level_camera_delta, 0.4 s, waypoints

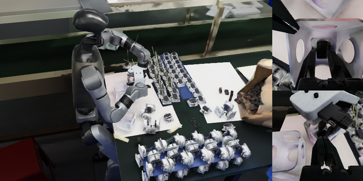R 8 850 967, -12 45 88, 99 -1 14, 0. L 10 902 1021, -20 95 -23, -74 1 67, 22. Camera 933, 0 69 73, 100 -1 0

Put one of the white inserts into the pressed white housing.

R498492492497501502500 L498488502500499501515
